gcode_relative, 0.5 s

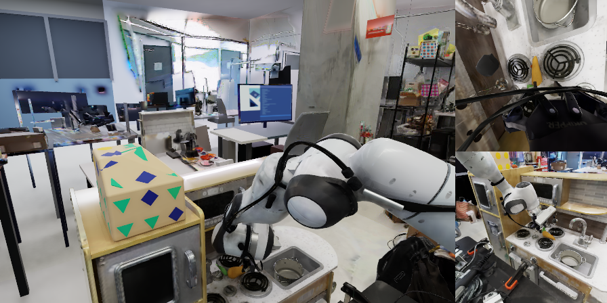R 700 41 160, 38 -9 -92, -91 15 -39, 49. Camera -21 553 864, 82 -51 -27, -53 -85 0

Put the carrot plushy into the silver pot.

G91 G1 X0.0 Y-0.8 Z0.1 A-0.2 B-0.1 C0.0 S48.5
